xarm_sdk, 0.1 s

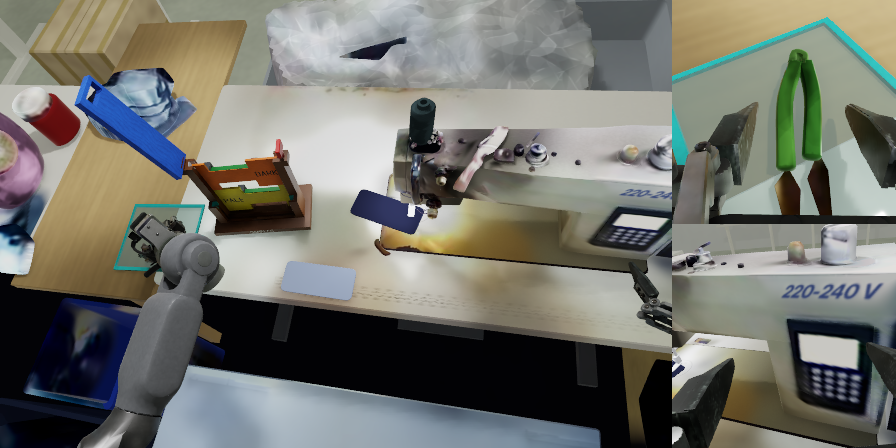R 421 -338 220, 93 24 -27, 25 -97 -1, 88. L 545 590 22, 43 69 -58, 85 -53 0, 59. Camera 154 -2 870, 44 18 -88, 8 -98 -16
right.set_servo_cartesian([420.8, -337.9, 220.2, -176.9, -74.5, 11.3])
right.set_gripper_position(850)
left.set_servo_cartesian([545.1, 589.8, 22.4, 180.0, -54.8, 58.0])
left.set_gripper_position(567)

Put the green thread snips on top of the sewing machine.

left.set_servo_cartesian([547.4, 594.5, 16.8, 180.0, -54.9, 58.9])
left.set_gripper_position(577)
